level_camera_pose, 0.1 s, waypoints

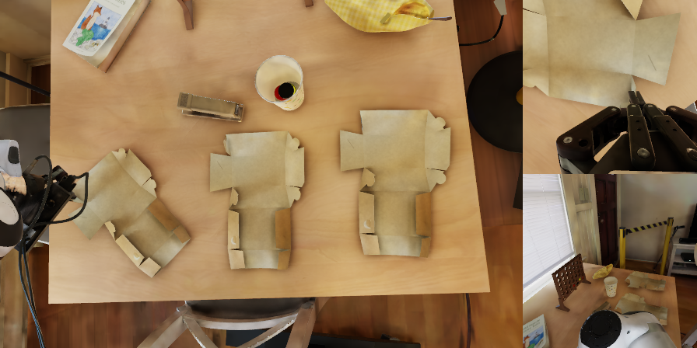R -618 797 68, -1 100 2, -64 1 -77, 2. Camera 848, -24 96 12, 97 24 0
R346699267499600502436501423002

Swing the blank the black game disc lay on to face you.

R344703276500600500412500452000
